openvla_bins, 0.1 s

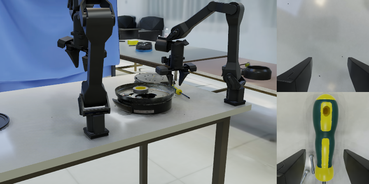R 173 -38 1374, -1 92 38, 94 -13 33, 42. L -210 -94 1083, -10 85 51, 84 35 -41, 40. Camera 385, 0 -96 -28

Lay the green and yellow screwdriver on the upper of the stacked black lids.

128 129 128 128 128 128 125 128 128 128 128 128 128 118
